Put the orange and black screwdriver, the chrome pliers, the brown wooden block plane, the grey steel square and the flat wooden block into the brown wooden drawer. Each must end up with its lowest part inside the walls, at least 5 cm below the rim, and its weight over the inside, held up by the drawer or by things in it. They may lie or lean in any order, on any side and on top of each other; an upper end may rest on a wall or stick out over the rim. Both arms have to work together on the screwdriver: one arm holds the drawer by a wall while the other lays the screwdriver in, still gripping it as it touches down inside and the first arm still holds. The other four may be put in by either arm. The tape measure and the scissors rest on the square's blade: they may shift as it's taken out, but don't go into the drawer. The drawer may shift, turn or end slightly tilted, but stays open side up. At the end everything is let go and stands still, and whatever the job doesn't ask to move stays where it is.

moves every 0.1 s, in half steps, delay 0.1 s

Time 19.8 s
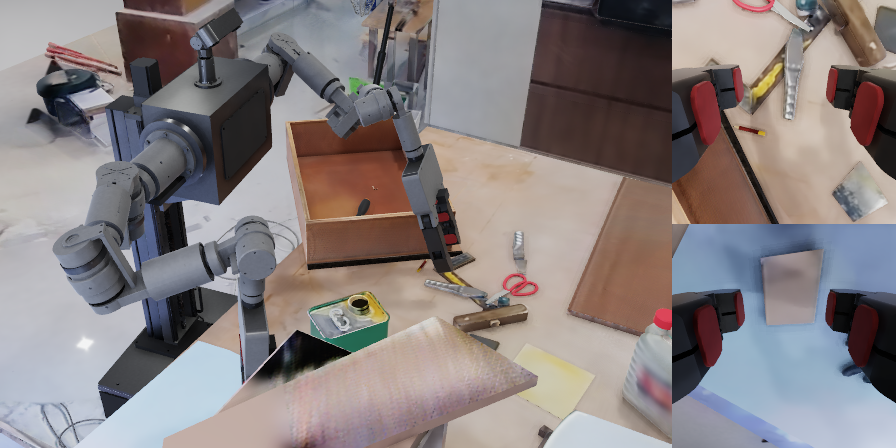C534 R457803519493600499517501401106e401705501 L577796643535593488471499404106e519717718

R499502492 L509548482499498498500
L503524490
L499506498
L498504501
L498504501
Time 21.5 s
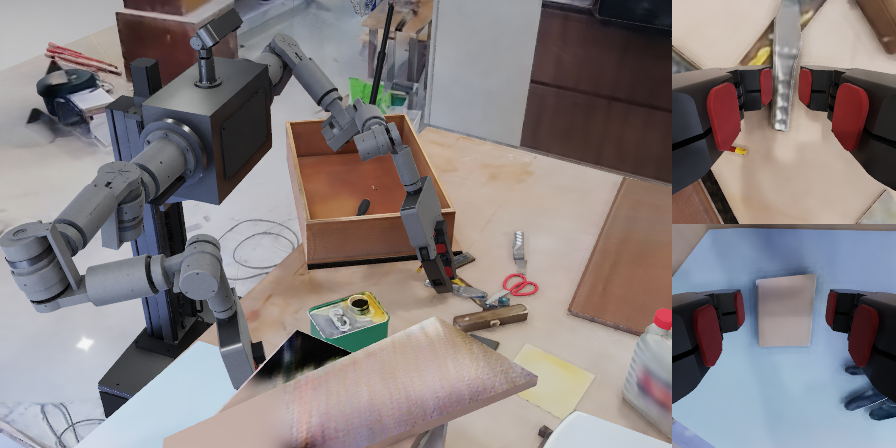C534 R463806521522597505521500402106e375705501 L575813641535593488467500406059e516726717

R501524497 L502504499500500500505e491508493
R500524500 L499504498500500500490e491508493
R502520499 L501506502
R502520499 L501508502
R500520500 L500506500500500500485
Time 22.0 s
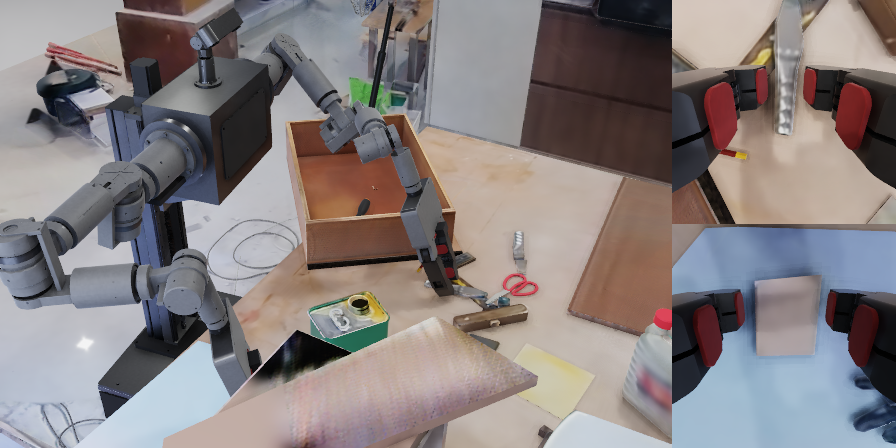C534 R462812521524597505521500402106e369704503 L576814641536593488467500406047e516728717

R500510500500500500474 L499504498500500500471
R500500500500500500474 L500506500500500500491
R500502500500500500460 L500504500500500500492
R500504500500500500460 L500502500500500500491
R500502500500500500460
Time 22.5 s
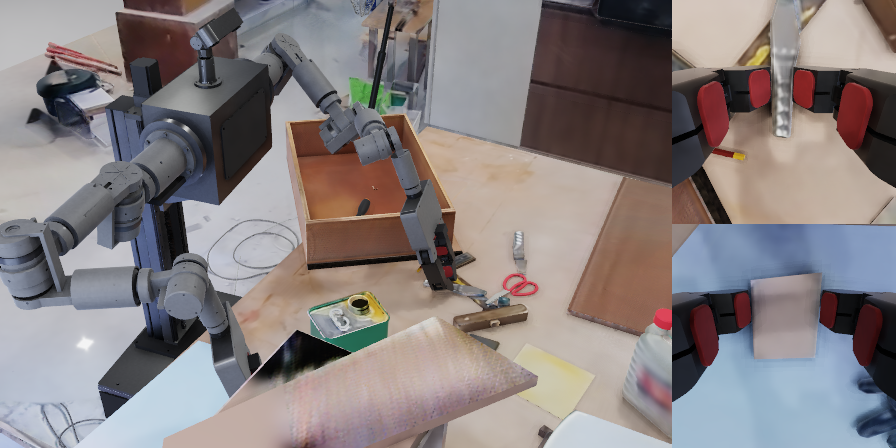C534 R462814521524597505521500402071e369704503 L576816641536593488467500406007e516728717

R500502500500500500460
R500490500500500500460 L500488500
R502476499500500500460 L500476500
R500466500500500500460 L500466500
R500460500 L500458500
